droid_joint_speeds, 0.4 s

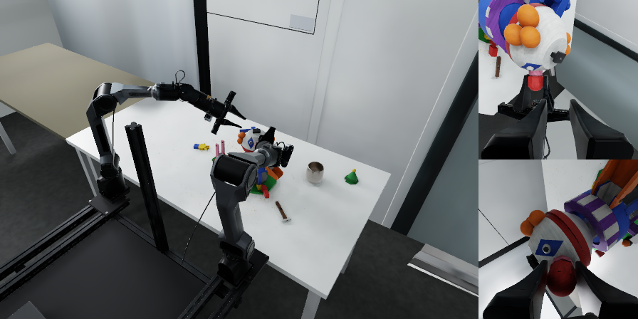R joints 8 82 -46 84 32 14, 364 -138 229, 63 60 -49, -62 2 -78, 31. L joints -41 91 -81 -29 25 -88, 344 -59 316, 49 -71 -51, 70 -3 72, 27. Camera -458 -636 948, 63 45 -63, 59 -81 1

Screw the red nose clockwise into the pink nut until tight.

[0.01, 0.00, -0.01, -0.05, -0.02, 1.12, 0.82, 0.00, 0.00, 0.00, 0.00, 0.00, 0.00, 0.74]
